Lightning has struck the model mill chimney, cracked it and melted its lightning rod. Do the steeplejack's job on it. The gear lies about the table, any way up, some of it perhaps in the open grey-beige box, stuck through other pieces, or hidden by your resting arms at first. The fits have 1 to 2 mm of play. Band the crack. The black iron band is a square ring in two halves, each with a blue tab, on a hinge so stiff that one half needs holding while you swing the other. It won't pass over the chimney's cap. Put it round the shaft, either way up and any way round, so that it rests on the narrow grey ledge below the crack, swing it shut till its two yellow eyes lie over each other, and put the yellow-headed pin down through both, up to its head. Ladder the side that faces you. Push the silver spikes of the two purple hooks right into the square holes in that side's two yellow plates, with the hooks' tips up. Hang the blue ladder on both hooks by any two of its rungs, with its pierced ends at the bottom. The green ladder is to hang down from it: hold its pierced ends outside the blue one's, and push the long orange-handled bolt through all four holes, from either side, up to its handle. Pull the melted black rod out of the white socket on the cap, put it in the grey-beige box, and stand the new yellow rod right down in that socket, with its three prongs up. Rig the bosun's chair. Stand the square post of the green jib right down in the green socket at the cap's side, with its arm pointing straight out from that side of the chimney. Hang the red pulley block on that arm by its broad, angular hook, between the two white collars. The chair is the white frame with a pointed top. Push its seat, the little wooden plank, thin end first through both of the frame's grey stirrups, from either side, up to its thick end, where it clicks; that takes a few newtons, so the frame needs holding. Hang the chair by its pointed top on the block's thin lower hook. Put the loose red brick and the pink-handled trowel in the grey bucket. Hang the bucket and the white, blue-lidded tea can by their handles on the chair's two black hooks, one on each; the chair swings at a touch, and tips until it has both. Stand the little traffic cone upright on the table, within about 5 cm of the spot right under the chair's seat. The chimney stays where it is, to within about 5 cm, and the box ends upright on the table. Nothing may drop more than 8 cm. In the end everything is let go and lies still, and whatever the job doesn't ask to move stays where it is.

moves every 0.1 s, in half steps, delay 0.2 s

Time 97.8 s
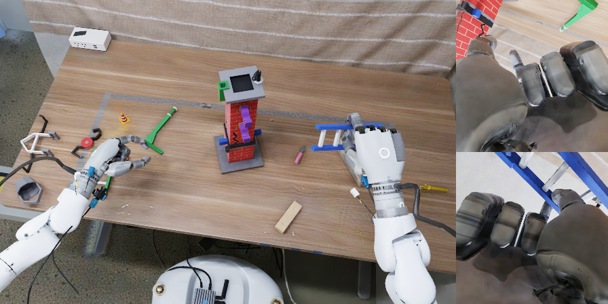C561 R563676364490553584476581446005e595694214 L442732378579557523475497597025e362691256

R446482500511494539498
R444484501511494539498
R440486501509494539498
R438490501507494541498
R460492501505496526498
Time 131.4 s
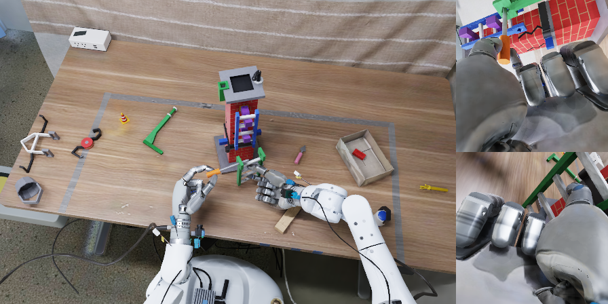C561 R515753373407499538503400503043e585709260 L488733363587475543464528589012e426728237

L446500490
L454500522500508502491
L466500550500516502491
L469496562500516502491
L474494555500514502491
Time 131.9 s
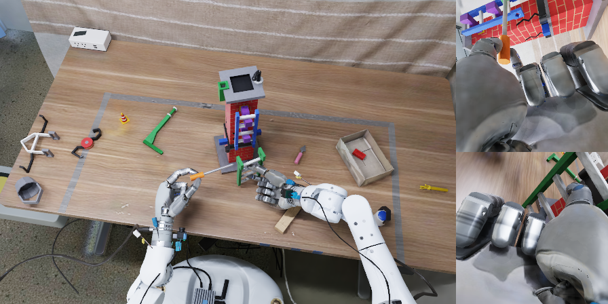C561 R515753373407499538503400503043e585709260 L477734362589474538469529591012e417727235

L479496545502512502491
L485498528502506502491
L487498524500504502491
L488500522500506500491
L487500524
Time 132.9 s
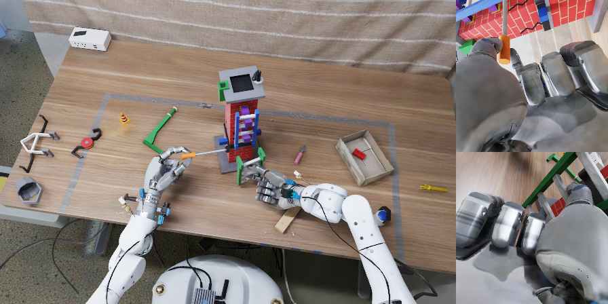C561 R515753373407499538503400503043e585709260 L472733377594475523484528595012e410728251

L493500511
L493500505
L494498503
L494498503
L494498501
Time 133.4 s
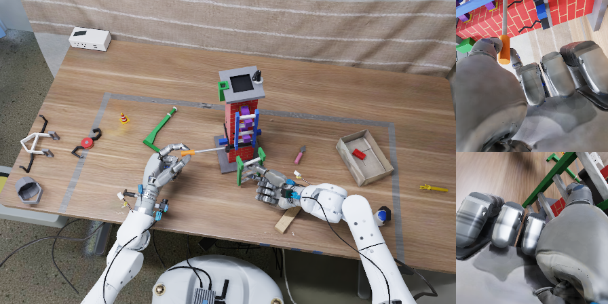C561 R515753373407499538503400503043e585709260 L471733379594475522485528595012e409728253

L494498501
L496498500
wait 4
R497500510500504500490
R492498521500508500490
R490496517
R491496507
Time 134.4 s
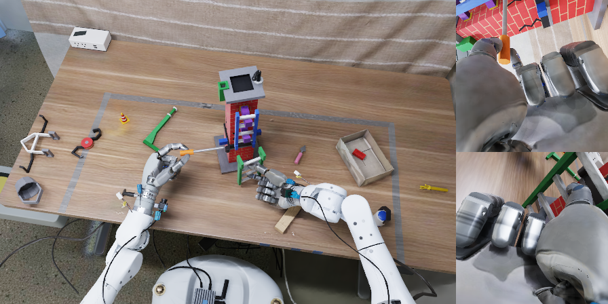C561 R516753374408499540502400503043e585709261 L470733379594475522485528595012e409728253

R493500513
R493500523
R492500517
R493498507
R488500497
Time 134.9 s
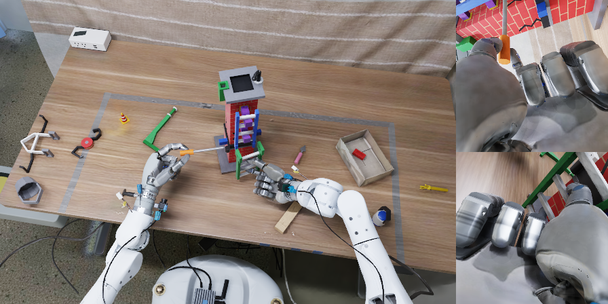C561 R514753379409499541502400502043e583710263 L470733379594475522485528595012e409728253

R481500496
R483500496
R489500495
R492502499500510500490
R488502503500520500490
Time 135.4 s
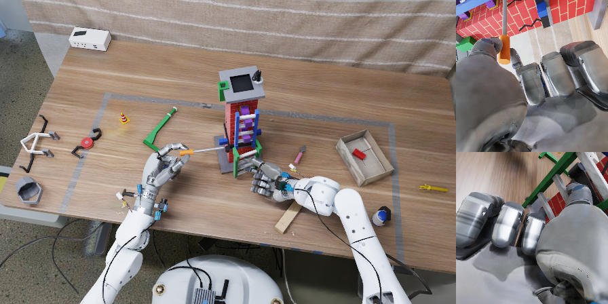C561 R513753379409499541502400502043e581711263 L470733379594475522485528595012e409728253

R482502498498522502490
R482502498498522504490
R486500504500516504490
R489502505500508502490
R493500509500506500490e501498506
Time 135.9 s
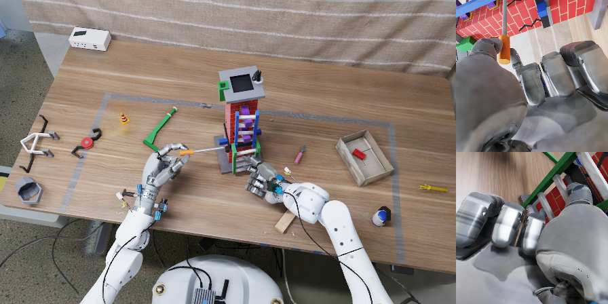C561 R511753381418499557503400502043e578715259 L470733379594475522485528595012e409728253

R493500511e505492511
R491500511
R493498513
R495498509
R494498503
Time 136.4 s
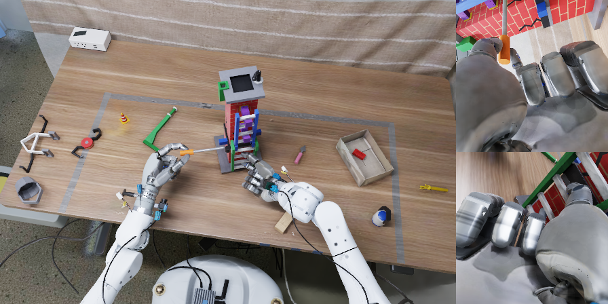C561 R511753384420499559502400502043e577715260 L470733379594475522485528595012e409728253

R496500498
R494500499
R494502499
R496500498
hold
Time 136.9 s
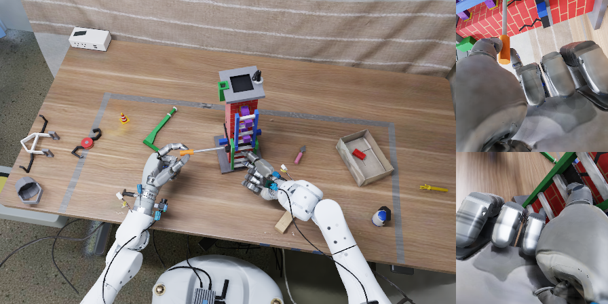C561 R510753385419499559503400502043e577715261 L470733379594475522485528595012e409728253

hold
hold
R500500498498496502490 L506500499
R498500498498494504490 L512498499498498500491
R504500502 L514498498
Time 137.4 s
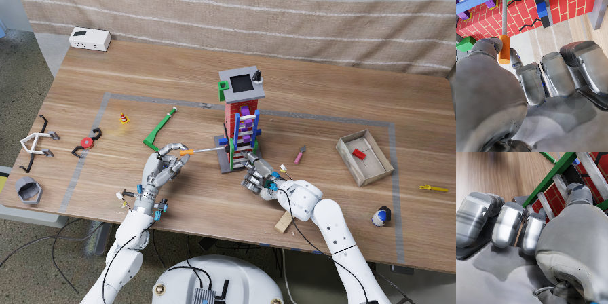C561 R509753384419498558504400502043e577715261 L470733379594475523485528595012e409728253

L518498496498498500491
L518498498498496500491
Re511490505 L518498496
Re511490505 L512500497
L506500499
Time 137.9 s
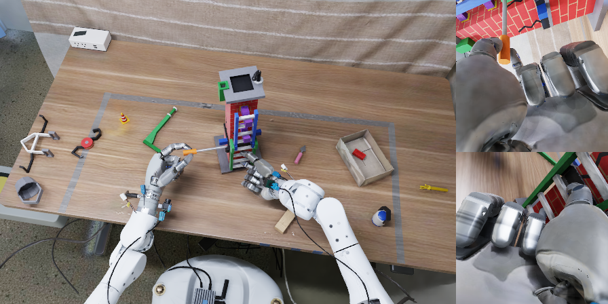C561 R510753384418498557505400502043e577714262 L473732379594476525482529594012e410728252

L504500500
hold
hold
hold
hold
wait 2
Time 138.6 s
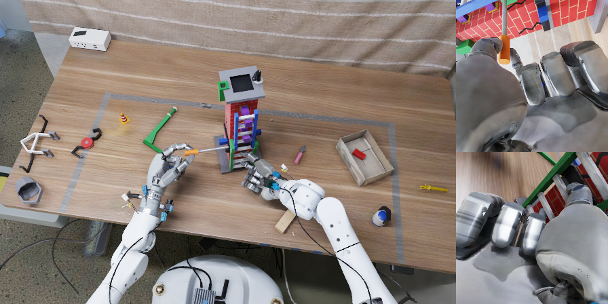C561 R510753384418498557504400502043e579714262 L473732379594476526482529594012e411728251

hold
L498502500502498500508
L498504500
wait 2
L510498503
L519498504
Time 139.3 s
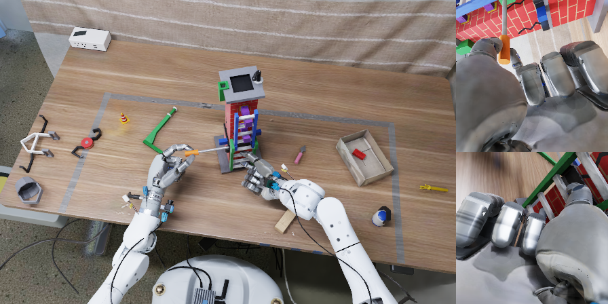C561 R510753384418498557504400502043e579713262 L473733379593476526481529594012e412729252

L525498505
L525502505
L525502505
L525502505
L525500505
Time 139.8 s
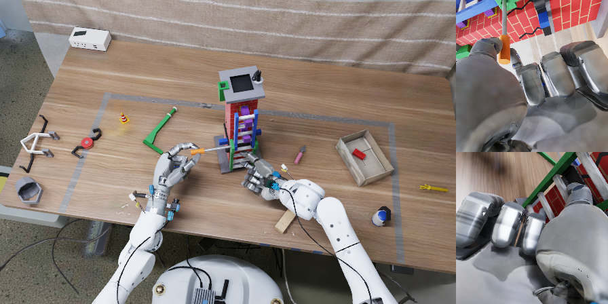C561 R510753384418498557504400502042e579713262 L479733380593476526481528594012e415729253

L523502505
L515502504
L512500503
L514500502
L517502504
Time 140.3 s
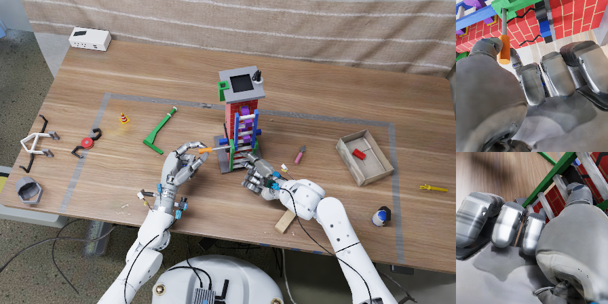C561 R510753384418498557504400502042e579713262 L483733381593476526481528594012e417729255

L510502503
L510500503
L512500503
L510500503
L504502502
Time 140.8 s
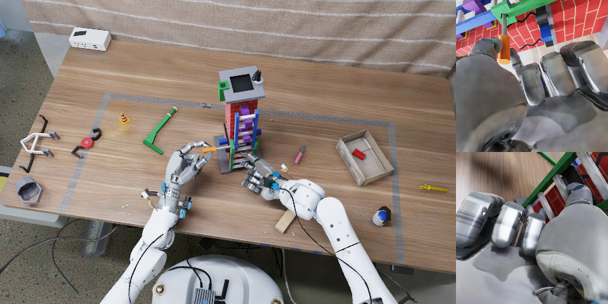C561 R510753384418498557504400502042e579713262 L486733381593476526481528594012e419730256

hold
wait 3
L508502503
L519502504
L525500505
L525500505
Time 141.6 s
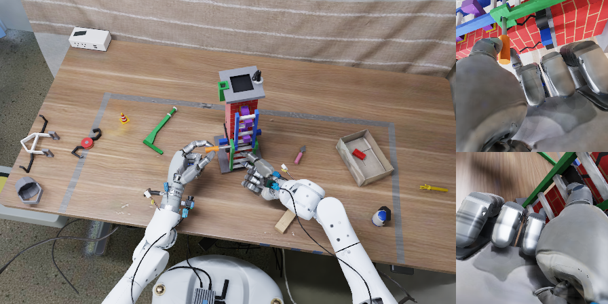C561 R510753384418498557504400502042e579713262 L489733382593476526481528594012e421730257

L514500502
L512500503
L514502502
L516500502
L514500502
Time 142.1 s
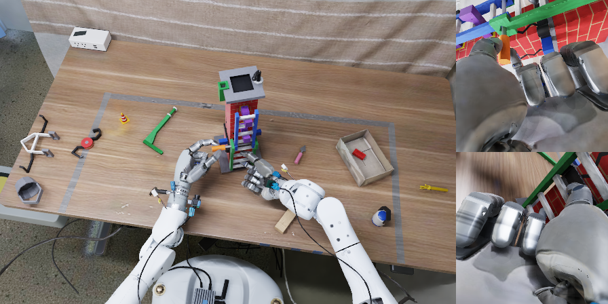C561 R510753384418498557504400502042e579713262 L493733383593476526481528594012e423730259

L516502502
L516502502
L512502503
L506500501
hold
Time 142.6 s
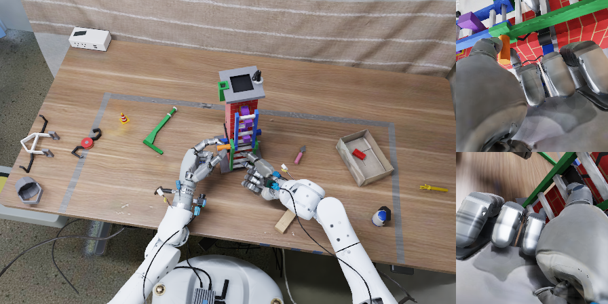C561 R510753384418498557504400502042e579713262 L497733383593475526481528594012e425730260

hold
hold
L502502500500502500518
L502502500500502500518
L500500500500500500508
hold
